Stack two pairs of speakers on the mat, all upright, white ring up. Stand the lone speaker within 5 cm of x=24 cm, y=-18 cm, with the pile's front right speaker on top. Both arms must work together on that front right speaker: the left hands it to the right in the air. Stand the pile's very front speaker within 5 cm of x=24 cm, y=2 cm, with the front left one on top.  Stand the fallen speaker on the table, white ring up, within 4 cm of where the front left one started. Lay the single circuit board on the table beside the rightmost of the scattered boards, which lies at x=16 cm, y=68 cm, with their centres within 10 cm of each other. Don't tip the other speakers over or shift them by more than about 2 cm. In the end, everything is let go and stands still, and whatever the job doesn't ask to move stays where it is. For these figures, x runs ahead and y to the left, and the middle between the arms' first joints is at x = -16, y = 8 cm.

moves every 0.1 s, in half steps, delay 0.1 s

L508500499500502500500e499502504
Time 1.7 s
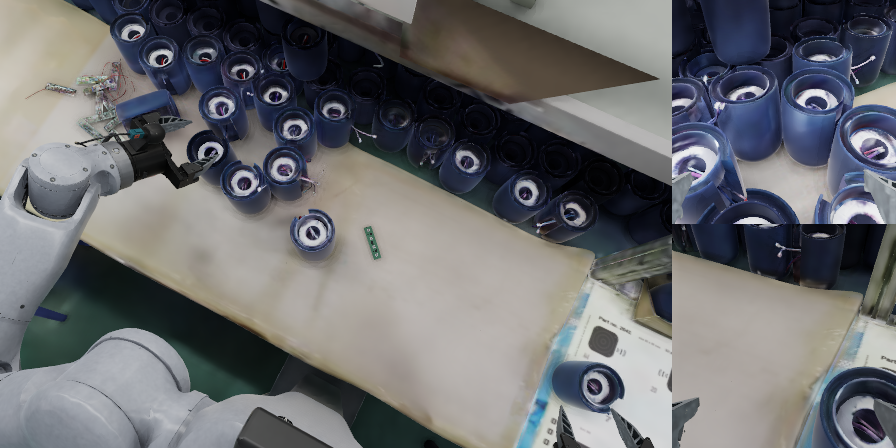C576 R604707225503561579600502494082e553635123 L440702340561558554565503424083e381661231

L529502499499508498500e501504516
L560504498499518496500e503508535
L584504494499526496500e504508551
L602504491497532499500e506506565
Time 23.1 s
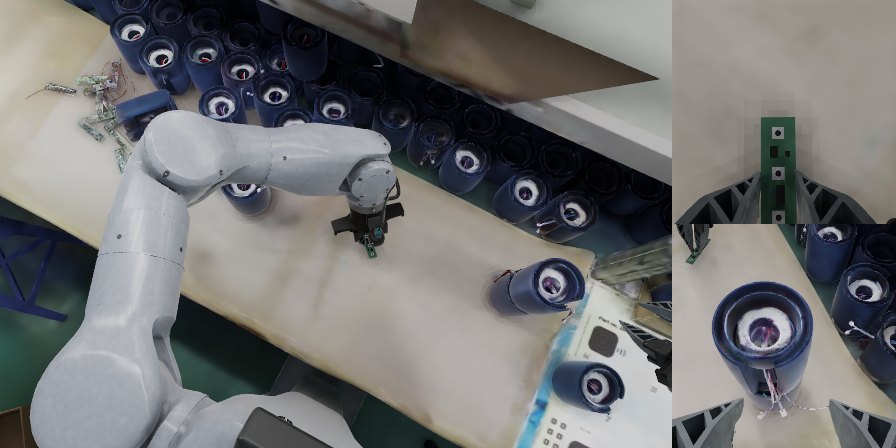C576 R610679261461579548578501562040e598628163 L518744302510594468404500471016e450641305

L502496499
hold
L502496499
L502496499
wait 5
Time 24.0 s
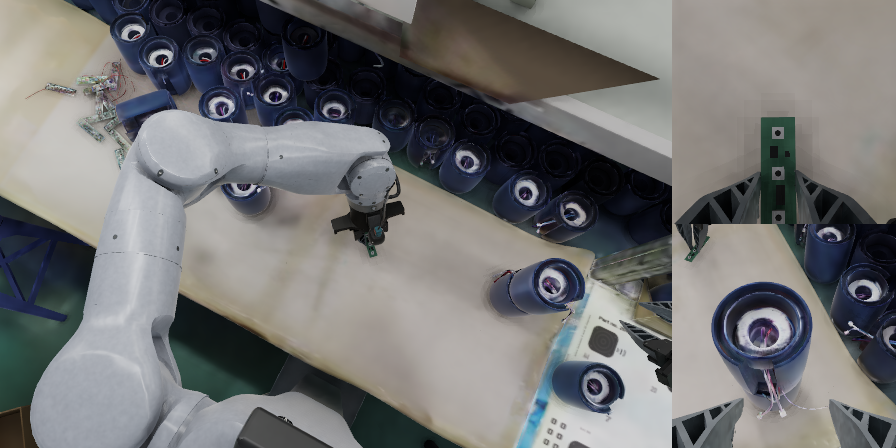C576 R610679261462579548578500562040e598628163 L518744302510594468404501471016e447640305

hold
L482492504500492500490
L464482507500482500490
L439468513500470500490
L421458515499462498490
L401448519499454498490
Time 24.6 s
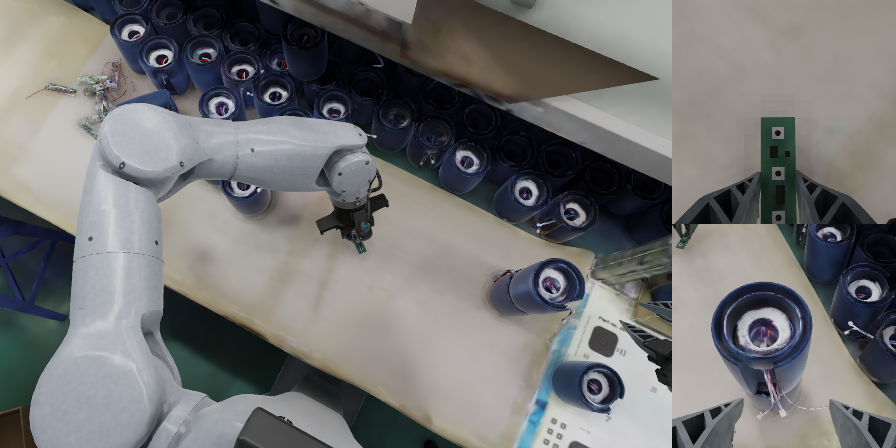C576 R610679261462579548578500562040e598628163 L507738304516594470412500452016e433636303

L388442519500448500490
L385442522502446499490
L385444522501448497490e359486421
L381454523499448498490e372496409
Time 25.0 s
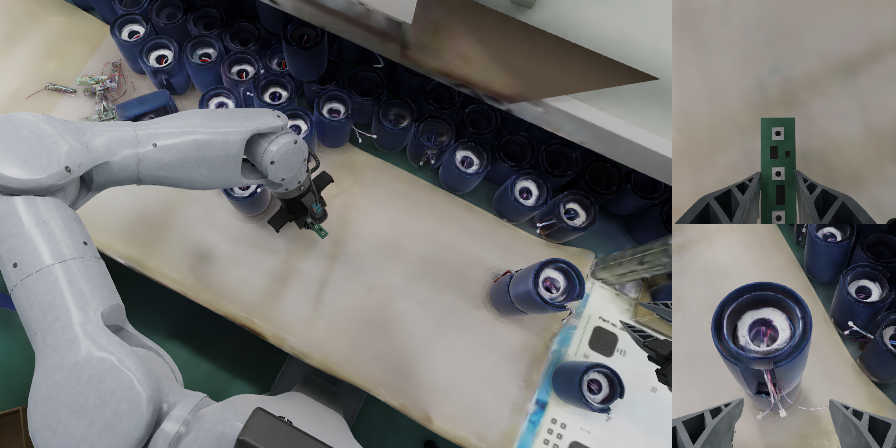C576 R610679261462579548578500562040e598628163 L484726308526594479436500423016e406630293

L378462526499448498490
L377472529500452500490
L378476533502454499490
L377486535502454499490
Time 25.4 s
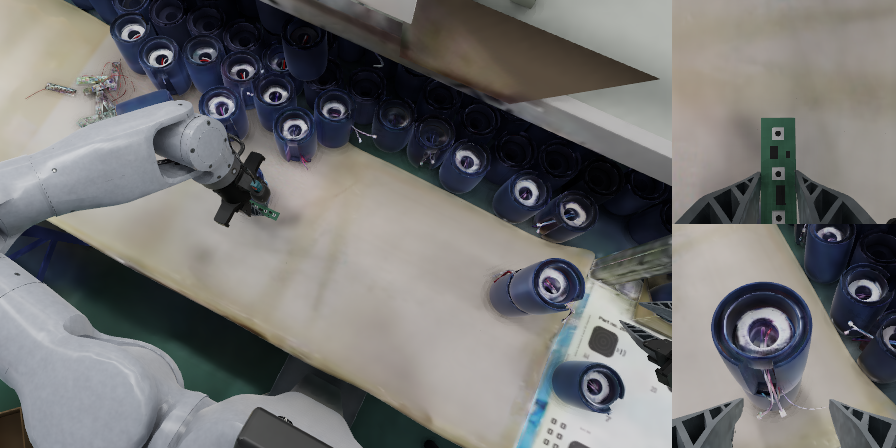C576 R610679261462579548578500562040e598628163 L459720314532594489466500406016e386630274

L374494538500456500490
L370498541500456500490
L372498541500458500490
L372498539500458500490
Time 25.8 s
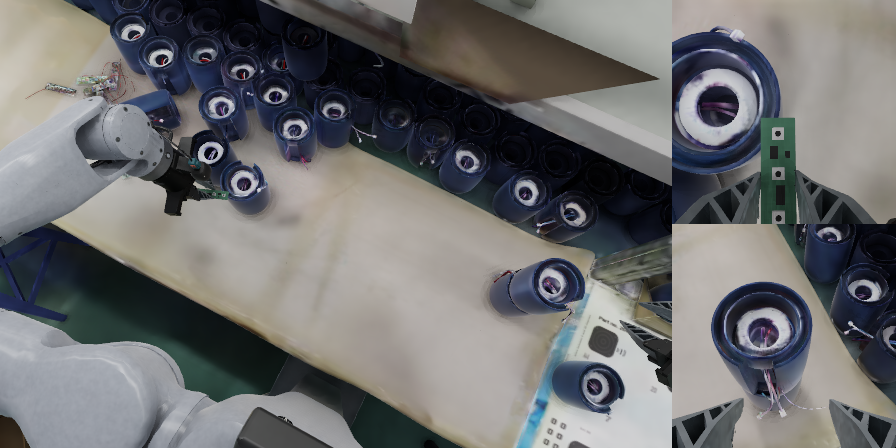C576 R610679261462579548578500562040e598628163 L434719321534594499496500400016e378630260

L372498539502458499490
L372512539502460499490e493488479
L376524540500462500490e499486498
L396568529497472505490
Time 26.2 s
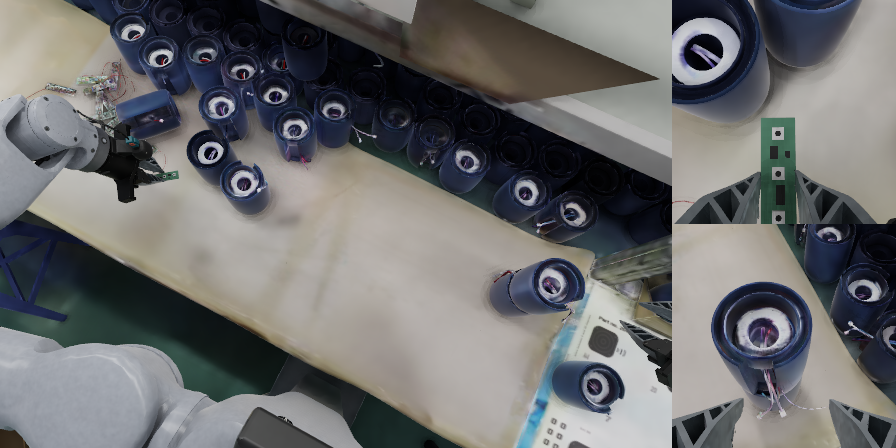C576 R610679261462579548578500562040e598628163 L409720329535593509525501403016e377630255

L424600524499484503490
L449612512497494503490
L460608506
L477588501
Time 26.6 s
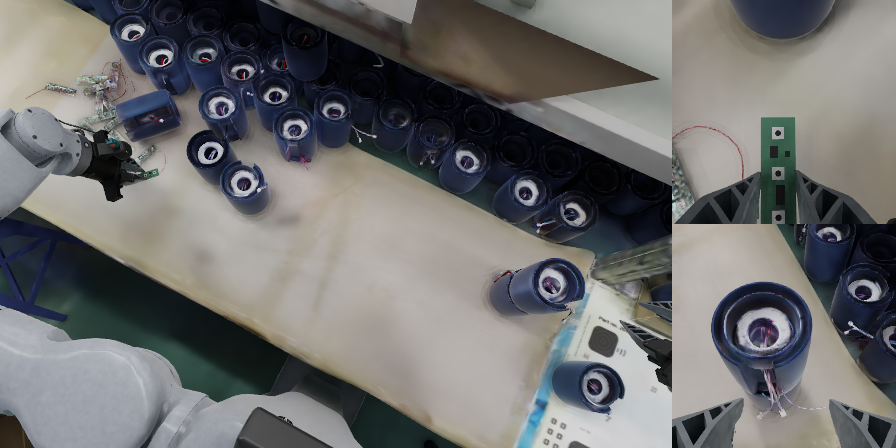C576 R610679261462579548578500562040e598628163 L399740334534593513532501405016e380631265

L480570498
L489554497
L492546496
L495526497499502503515
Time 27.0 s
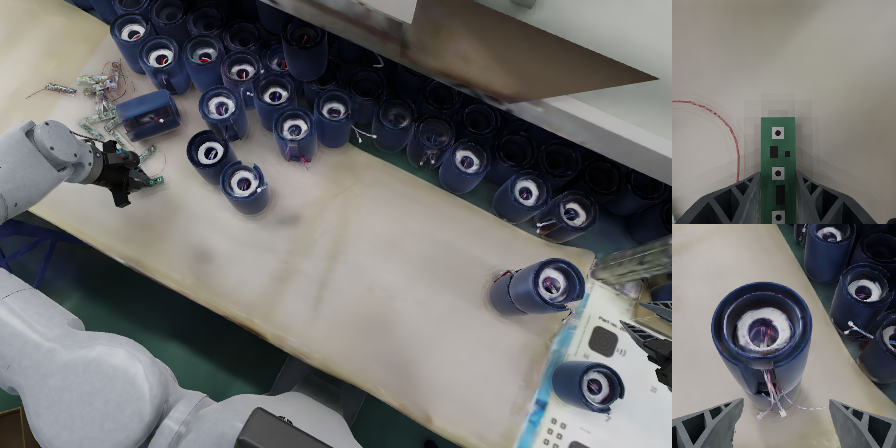C576 R610679261462579548578500562040e598628163 L397751334533593512532501405016e385633274

L495510497499502503515
L497502499500500500512
hold
L497502499
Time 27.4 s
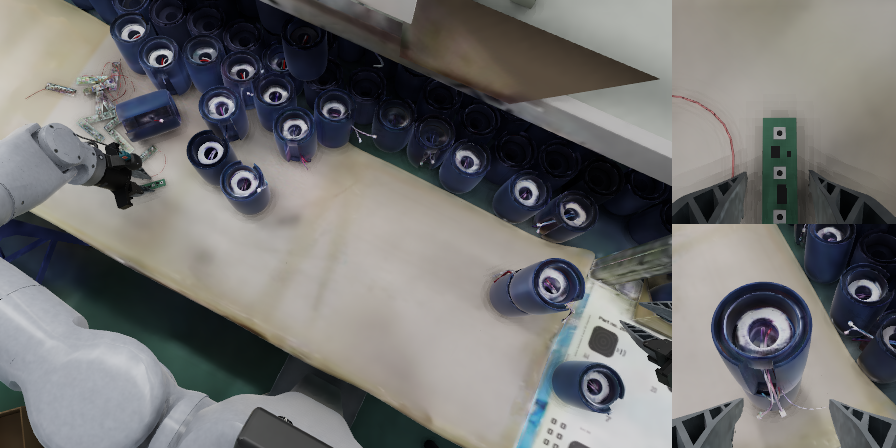C576 R610679261462579548578500562040e598628163 L397752334533594511532500405030e387634276

L496502499
hold
hold
hold
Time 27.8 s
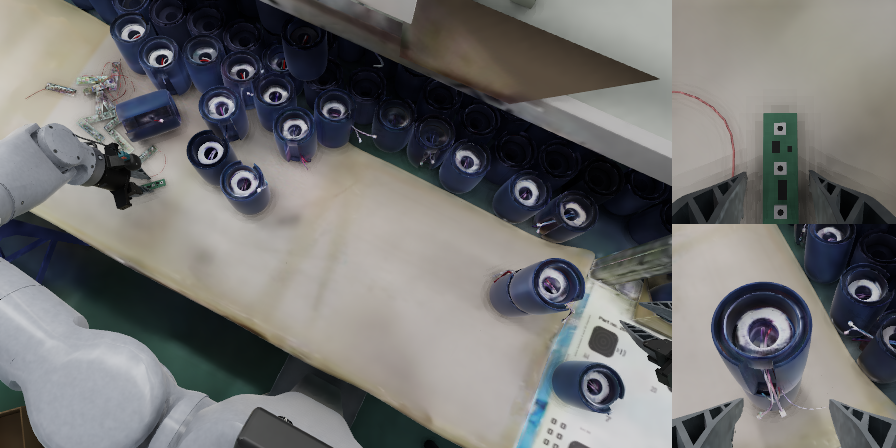C576 R610679261462579548578500562040e598628163 L396752334533594511532500405030e386634274

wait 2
L500482500
L502462499
L505428503502500499505
L509404503502500499505
L515382508505498496508
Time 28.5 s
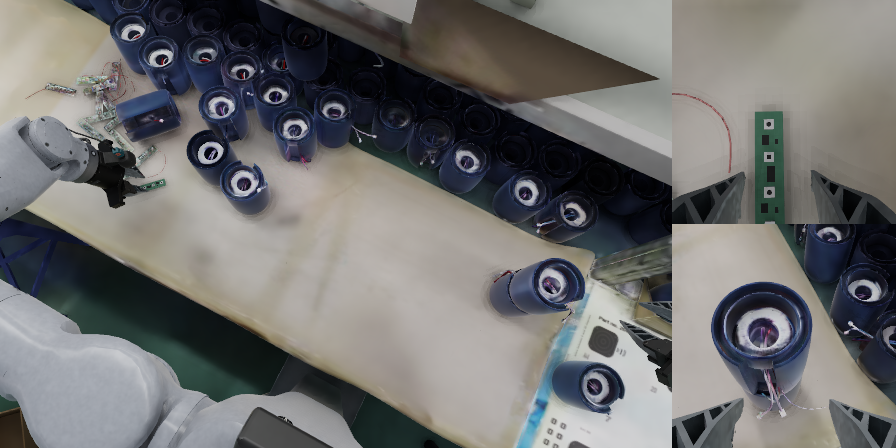C576 R610679261462579548578500562040e598628163 L396741332531595509531499405034e381631267

L517370507505498496506
L541376504506502494500
L565388498508506491500
L595424489506510487500
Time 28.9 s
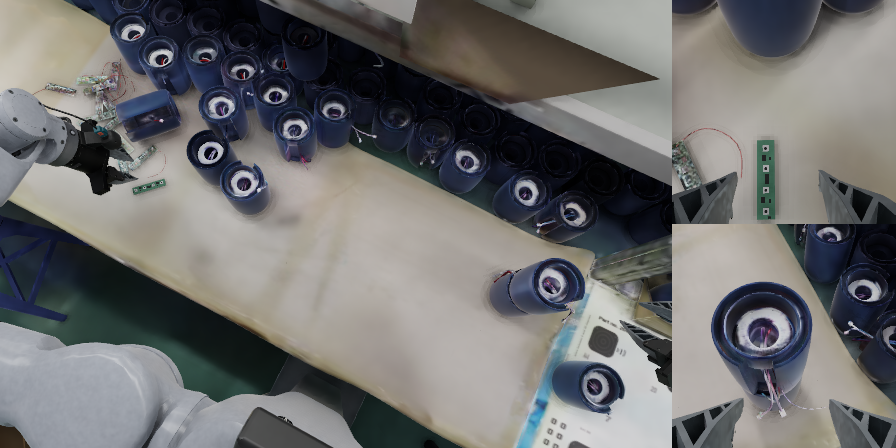C576 R610679261462579548578500562040e598628163 L404717331534593510529499404039e376629255

L613456485506512487500
L624482479505514488500e501490504
L626490481504514486500e503488516
L610500477503514489500
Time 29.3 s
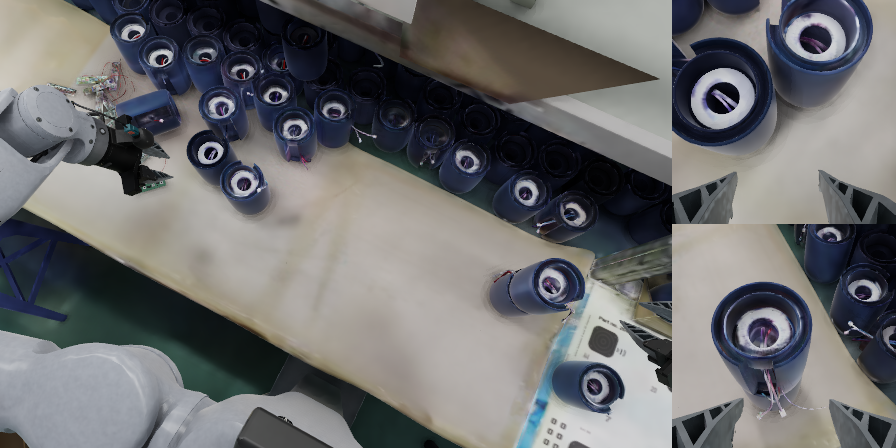C576 R610679261462579548578500562040e598628163 L428711328544589510521500402039e376629253

L596500480503512491500
L570500484500508494500
L551500488501506496500
L525498498
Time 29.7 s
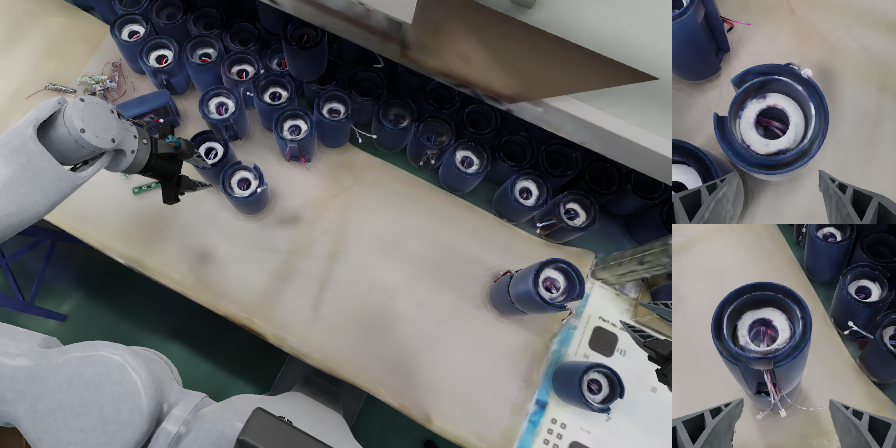C576 R610679261462579548578500562040e598628163 L443712325549587508516500401039e376628256

L508498499
hold
hold
L515512493
L526528483
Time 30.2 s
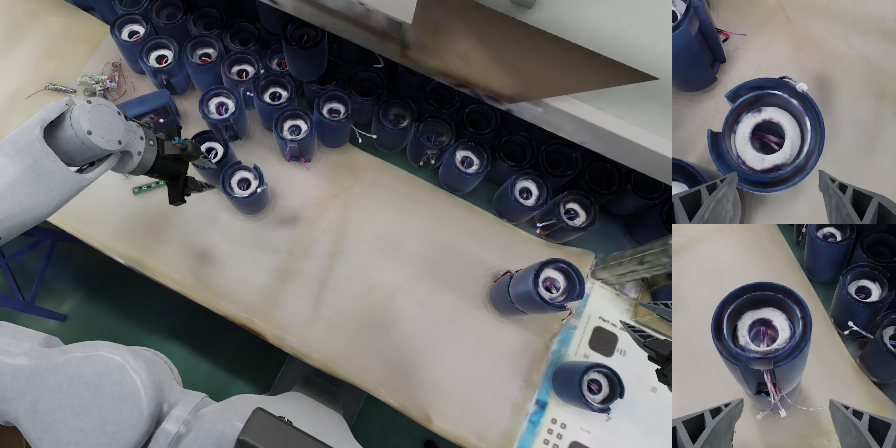C576 R610679261462579548578500562040e598628163 L444712325550586509516501401039e377629257

L541546470
L546558466
L542556474
L533552485
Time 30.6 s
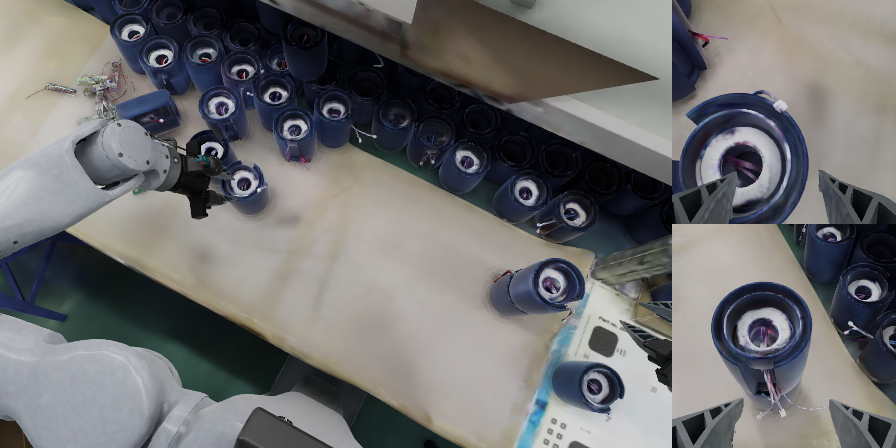C576 R610679261462579548578500562040e598628163 L453722320550586509516501401039e378629261

L526544496
L519540500
L511524501498502501461
L501510497498502501461
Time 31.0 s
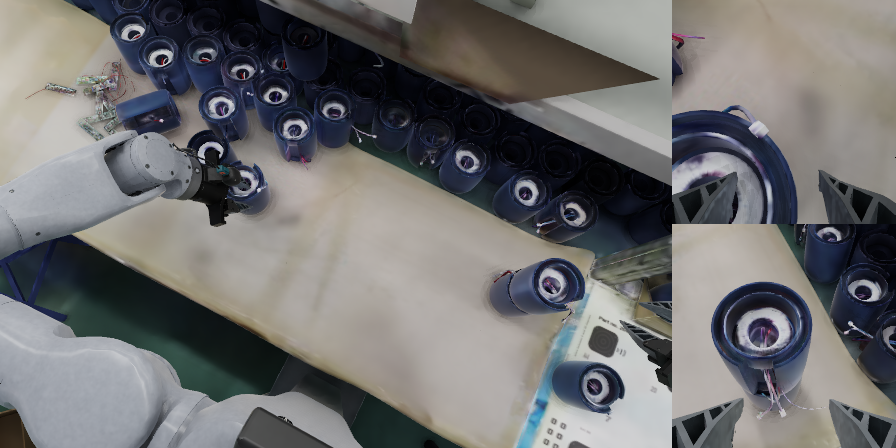C576 R610679261462579548578500562040e598628163 L457729320550586508515500401025e381630267

L497502499500500500476
L499502498500500500484
L499502498500500500484
L499502498500500500484
L504484492
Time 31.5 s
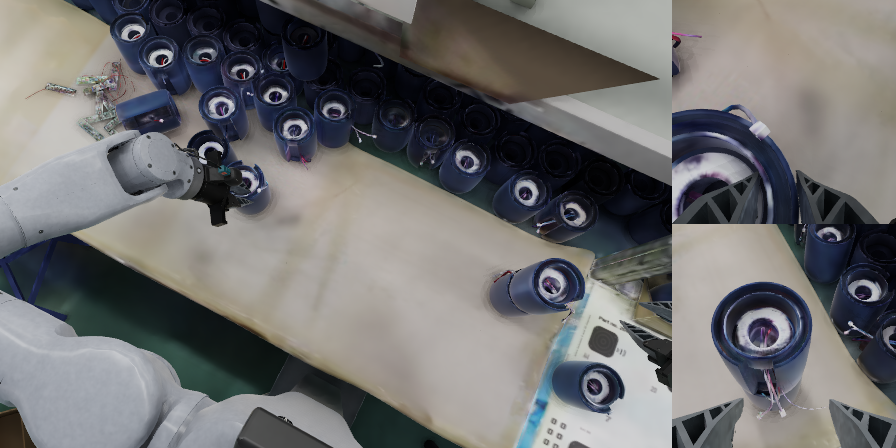C576 R610679261462579548578500562040e598628163 L457729320550586508514500401017e381630267

L510468486
L517458486
L517458495
L510474499
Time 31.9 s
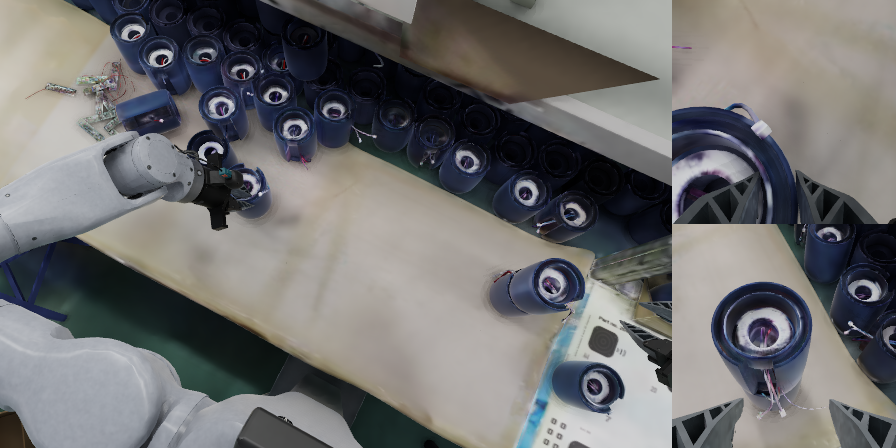C576 R610679261462579548578500562040e598628163 L459724316549587507515499401017e380630265

L506486504
L502494506
L502494506
L502494506
L502494506
L501496504
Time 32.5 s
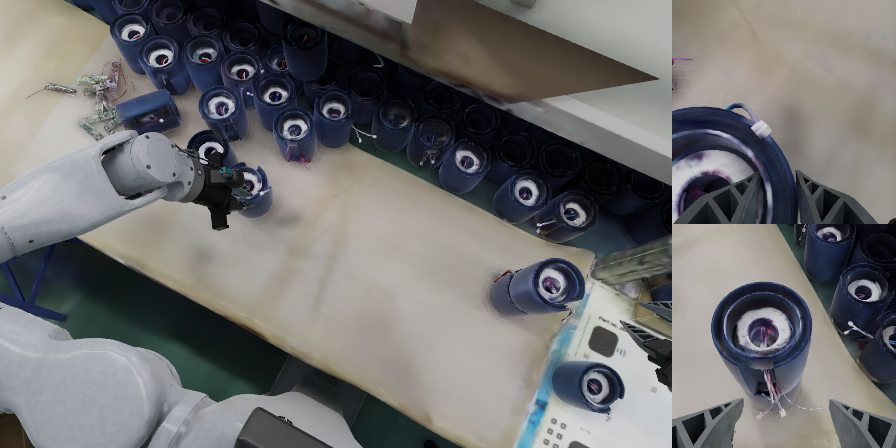C576 R610679261462579548578500562040e598628163 L460722317550586507515500401017e380629264

hold
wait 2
L519500494
L540500487500504500490
L573498472498508501490
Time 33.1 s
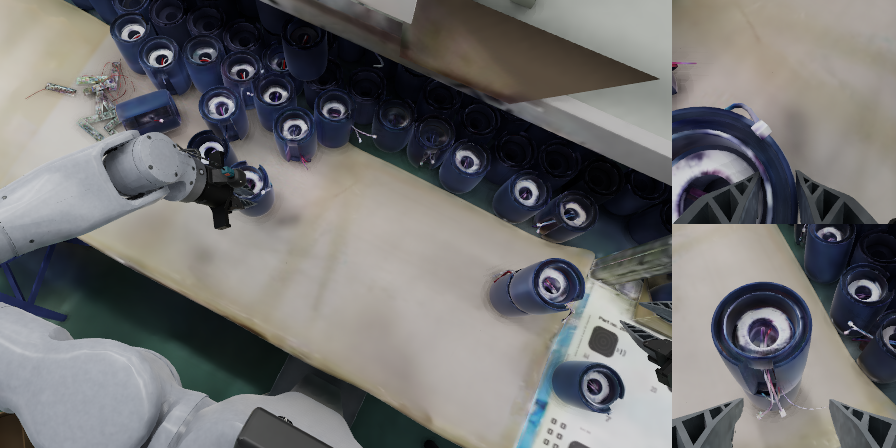C576 R610679261462579548578500562040e598628163 L463722316550586507514501401017e381630266

L594498466498508501490
L616498457499512498490
L624500454500514500490
L628500449498514501490
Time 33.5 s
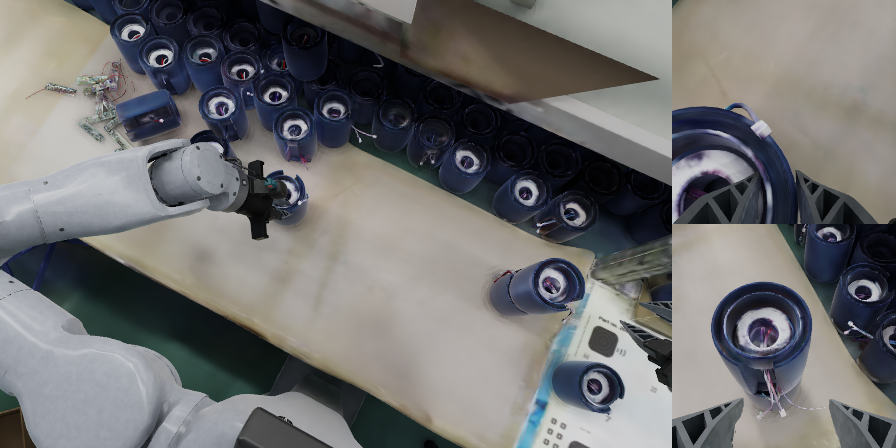C576 R610679261462579548578500562040e598628163 L484722310549587505509500400017e389632278

L629498450499514498490
L629500450500514500490
L627500451500514500490
L630500452500514500490e603544560
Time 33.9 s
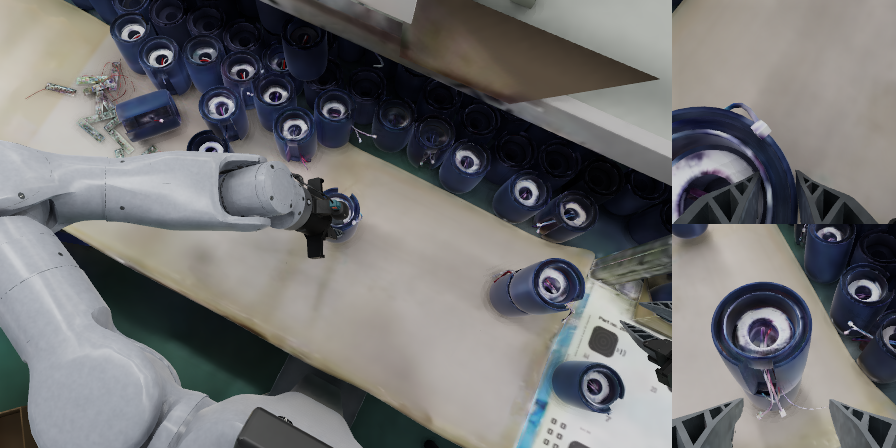C576 R610679261462579548578500562040e598628163 L510721300550587501500500400017e406636293

L626500454500512500490e610546549
L629500450497512499490
L626502454498512501490
L610502463500510500490
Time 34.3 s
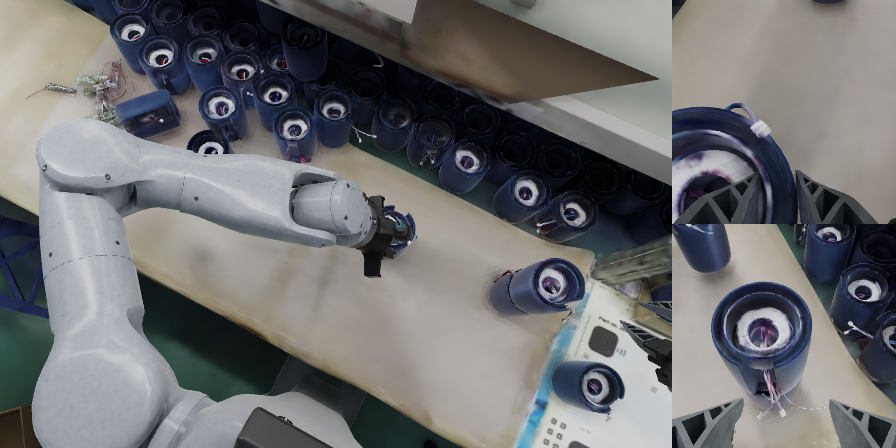C576 R610679261462579548578500562040e598628163 L535721292549587496493500400017e427642302

L592504466499508498490
L554522479
L528538489e540502502
L508546498e526498502
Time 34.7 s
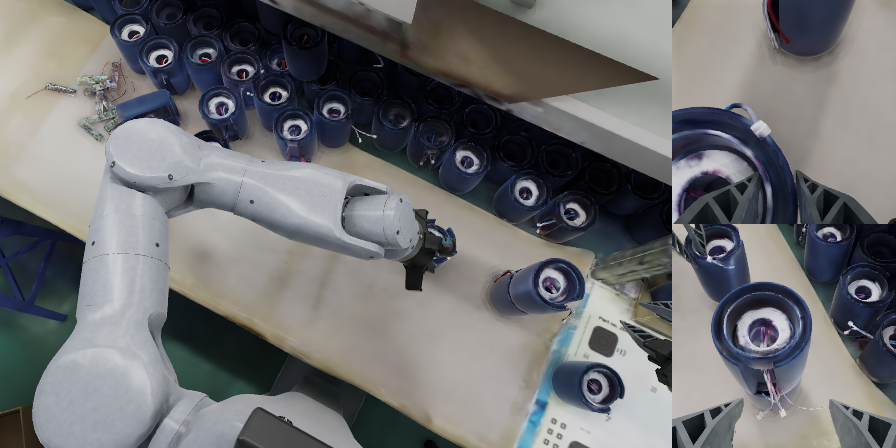C576 R610679261462579548578500562040e598628163 L548724287551586494489499401017e441646304

L500542500
L499524503503502501524
L499512498501502502524
L500506500501500502519
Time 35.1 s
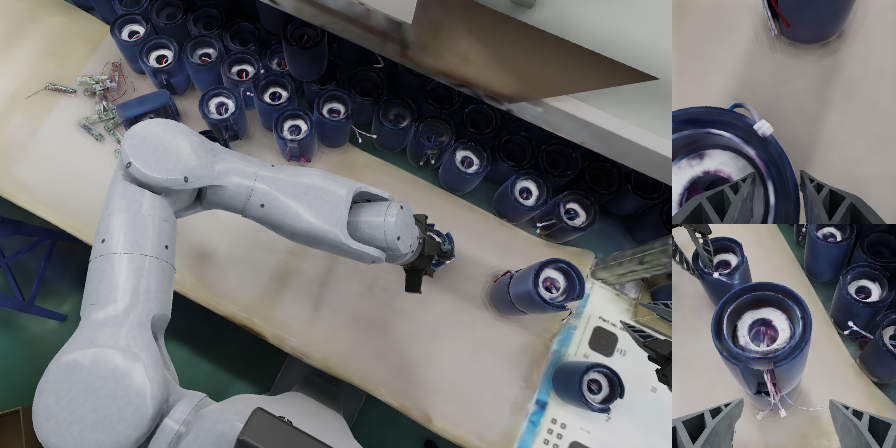C576 R610679261462579548578500562040e598628163 L548729287550586494488500401037e444646304

L497506499
L497506499
L497506499
L497504499
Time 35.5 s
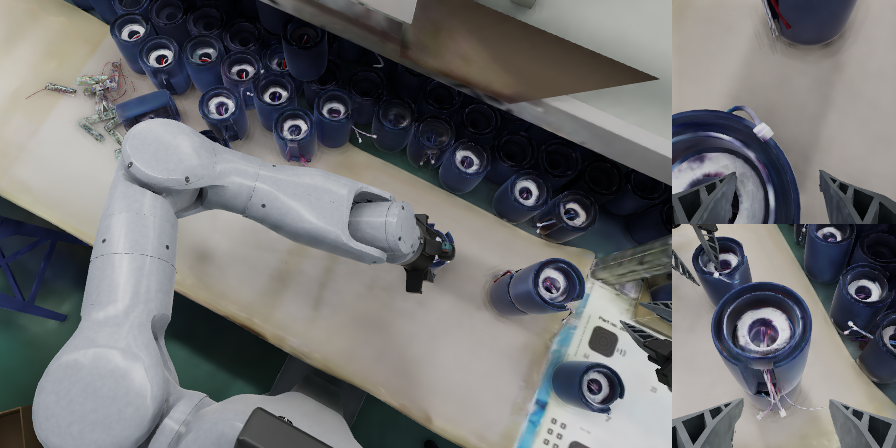C576 R610679261462579548578500562040e598628163 L548729287550586495488501401040e444646304

L497504499
hold
hold
hold
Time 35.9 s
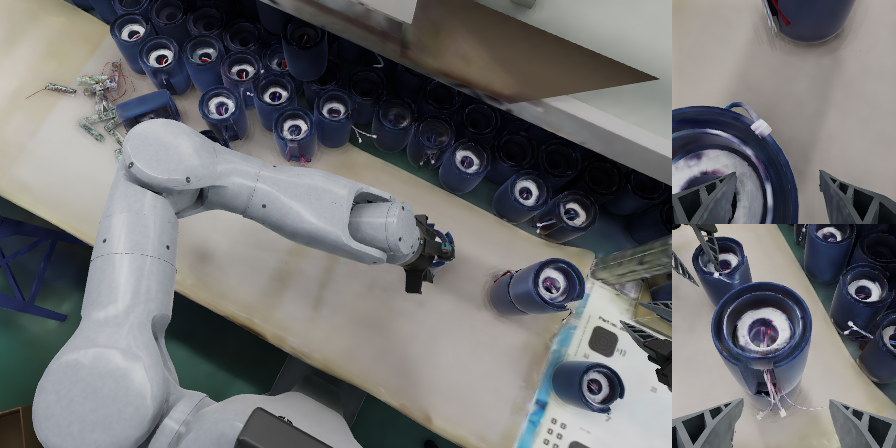C576 R610679261462579548578500562040e598628163 L548729287550587495488500401040e443645304

hold
L492482501
L482464502
L466438511
L449424518
L423430535
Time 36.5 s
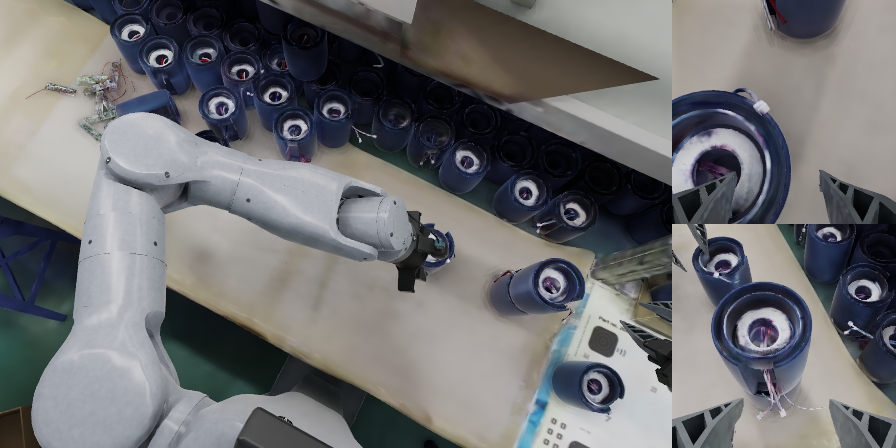C576 R610679261462579548578500562040e598628163 L541720288549587494488500401040e435640304

L402444548501498497500e391440482
L384468556502488499500e380452467
L381482555502482499500
L379492549500480500500
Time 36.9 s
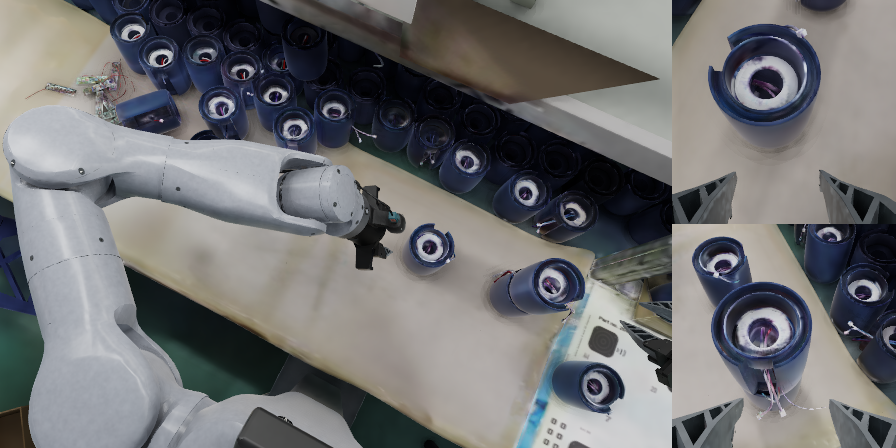C576 R610679261462579548578500562040e598628163 L519712298550587497494500400040e414632298

L379494549499478498500
L379496549499478498500
L379496549500478500500
L379496549500476500500
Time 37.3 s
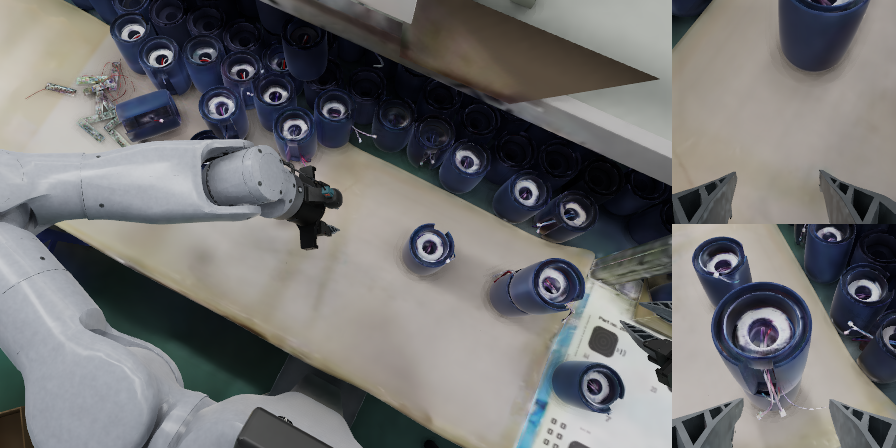C576 R610679261462579548578500562040e598628163 L494712308549587504509500400040e393630283

L381496548502476499500
L379496549502478499500
L378496552499478498500
L377498554500476500500
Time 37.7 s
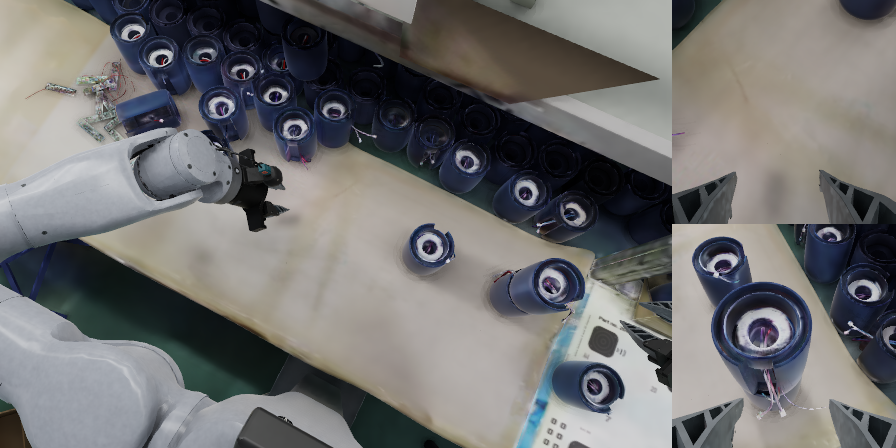C576 R610679261462579548578500562040e598628163 L470712317549587511523499403040e381630266

L377496554502476499500
L380496551502476499500
L378498552500476500500e486484456
L391498545500480500500e490482470
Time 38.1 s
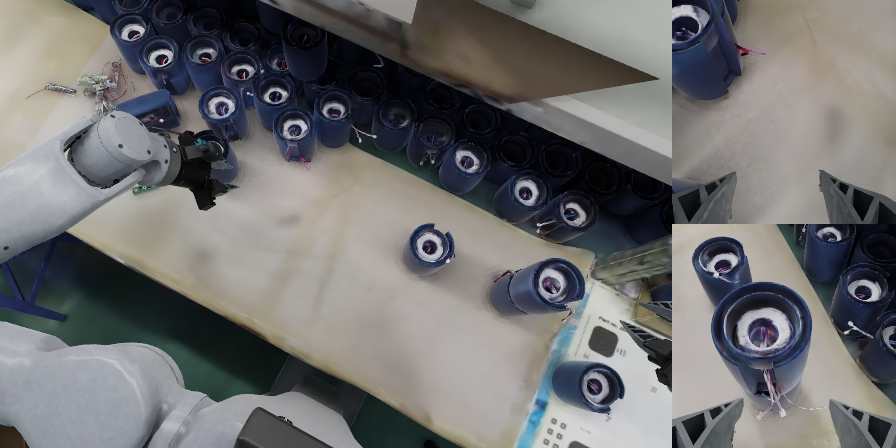C576 R610679261462579548578500562040e598628163 L446711327547586519538499408040e376629255

L400500536501482502500
L430500524501488502500
L452498520501492502500
L476498510
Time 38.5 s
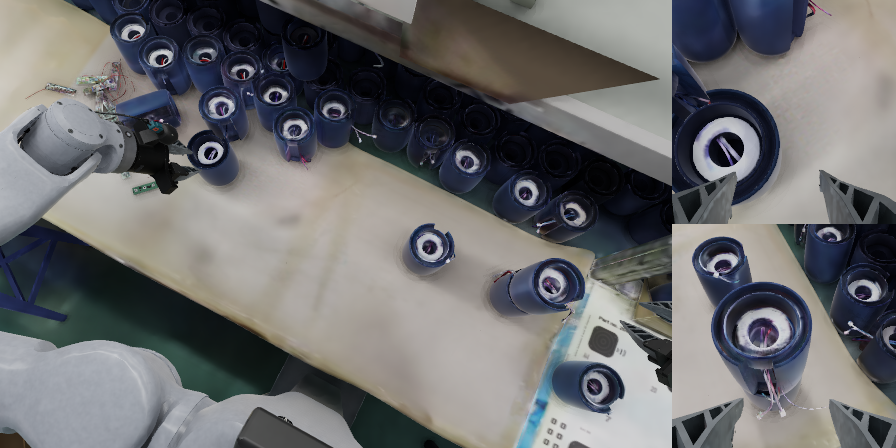C576 R610679261462579548578500562040e598628163 L432712333544587523547500412040e375628251

L489498504
hold
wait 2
L508514504502504499500
L519532508502508499500
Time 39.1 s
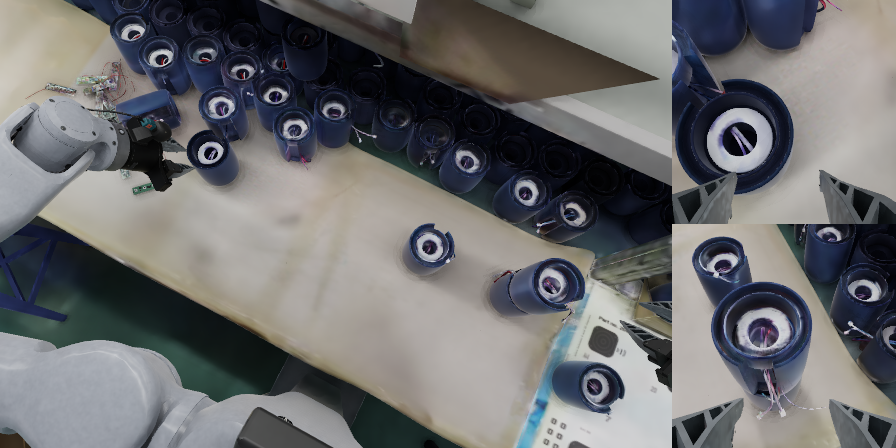C576 R610679261462579548578500562040e598628163 L431712334544586524547501411040e376628253

L530552509498512501500
L538558513498512501500
L533556512498508501500
L528552508
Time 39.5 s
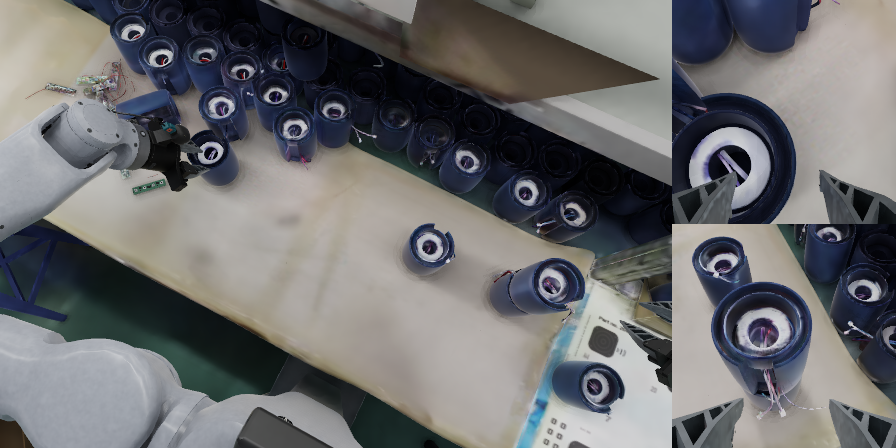C576 R610679261462579548578500562040e598628163 L437722337546586521540501408040e379629261

L523544507
L520536504
L511520503500502500460
L504508499500500500460
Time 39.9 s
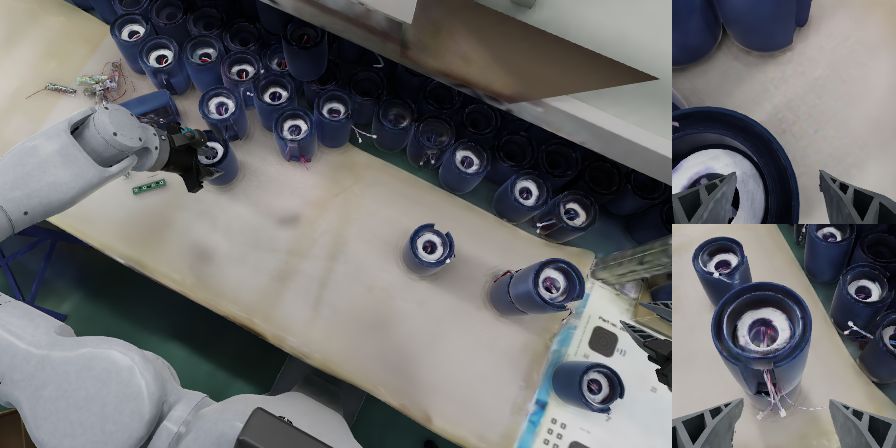C576 R610679261462579548578500562040e598628163 L441729338546587520539500408025e381630267

L502502499500500500476
L502502499500500500486
L502502499500500500486
L502502499500500500486
L499484492
L499468484
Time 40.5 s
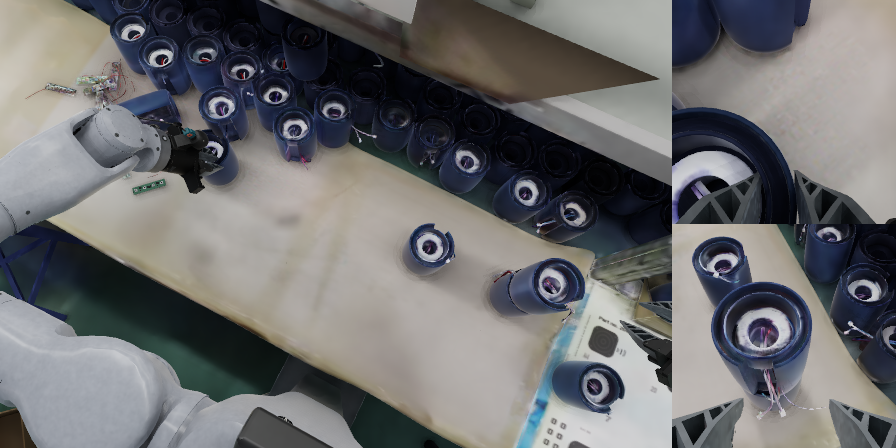C576 R610679261462579548578500562040e598628163 L440729337545587520540500408016e381630266

L499458484
L503456489
L503472495
L505486503
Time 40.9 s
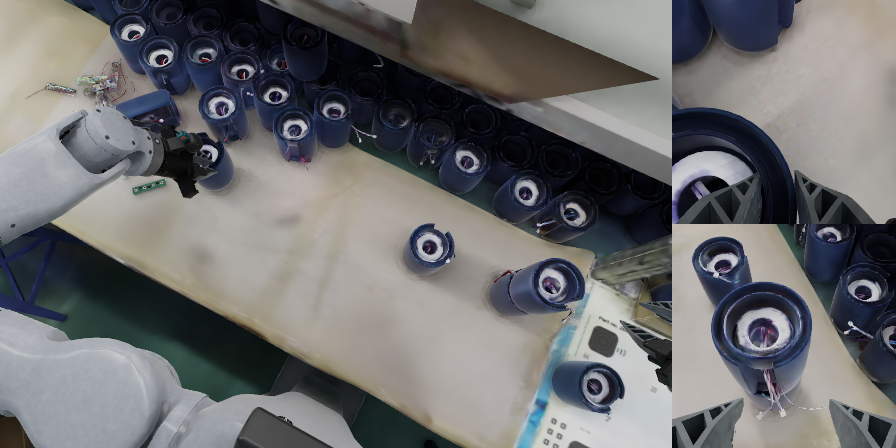C576 R610679261462579548578500562040e598628163 L440723334546587520540500408016e379629262

L503492503
L503494503
L503494503
L503494503
L503494503
L503496501
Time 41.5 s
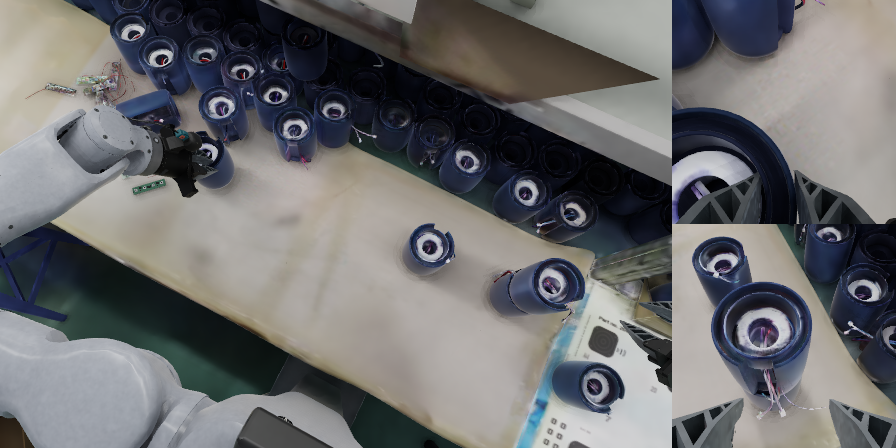C576 R610679261462579548578500562040e598628163 L440722334546587520540500408016e378629261

hold
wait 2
L517494493500504500490
L532488483500508500490
L560478470500514500490
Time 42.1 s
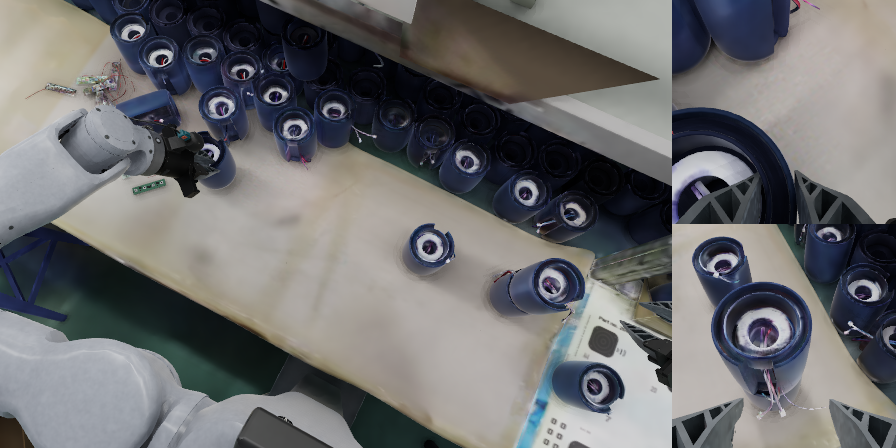C576 R610679261462579548578500562040e598628163 L443721332546587519537500407016e378629261

L576472461500516500490
L599464454501522497490
L608460449501524497490
L613458445502526499490
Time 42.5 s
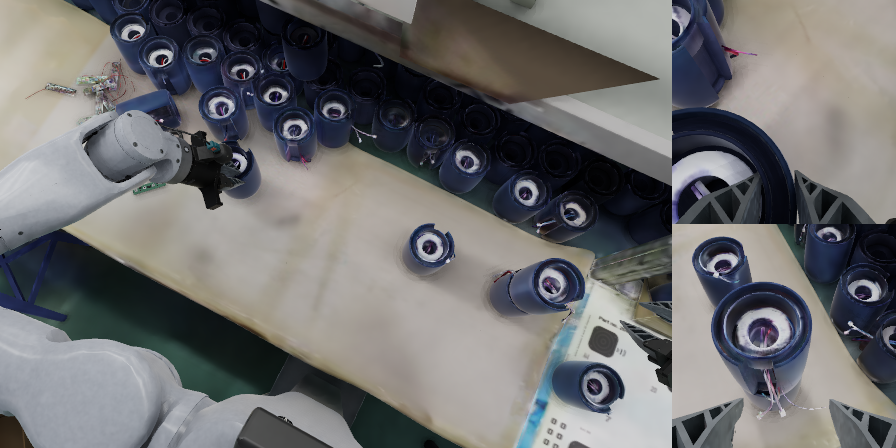C576 R610679261462579548578500562040e598628163 L460715323548587512525500403016e380629264

L612458443500526500490
L612458443499526498490
L613458445501524497490
L612460443502524499490
